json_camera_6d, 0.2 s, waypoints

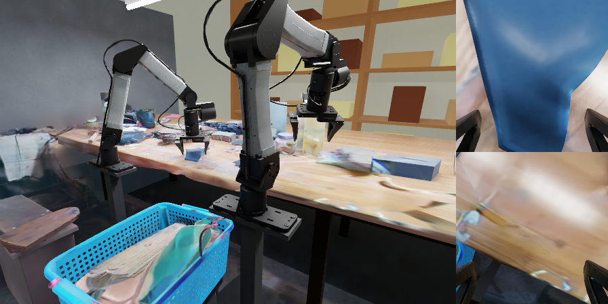R 253 -46 733, 2 86 50, 100 3 -9, 98. L -149 -3 1064, 0 86 51, 100 -1 1, 97. Camera 316, -1 -96 -28
{"right": {"position": [0.253, -0.046, 0.733], "rotation": [0.089, -0.503, 0.860, 0.996, 0.030, -0.086], "gripper": 0.098}, "left": {"position": [-0.149, -0.003, 1.064], "rotation": [-0.012, -0.508, 0.861, 1.000, -0.010, 0.008], "gripper": 0.097}}

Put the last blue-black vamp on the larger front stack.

{"right": {"position": [0.253, -0.046, 0.733], "rotation": [0.089, -0.503, 0.860, 0.996, 0.030, -0.086], "gripper": 0.098}, "left": {"position": [-0.155, 0.002, 1.065], "rotation": [-0.018, -0.512, 0.859, 1.000, -0.001, 0.020], "gripper": 0.097}}
